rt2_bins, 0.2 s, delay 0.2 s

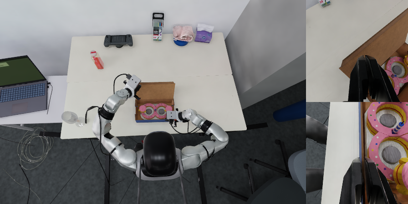R 222 -68 69, -1 71 -70, 100 -3 -4, 3. L 378 83 237, 58 -52 -63, -67 -74 -1, 0. Camera 34 27 1016, 31 -1 -95, -4 -100 0

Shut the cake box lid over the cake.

0 128 128 128 128 128 128 255 134 126 132 127 127 133 255
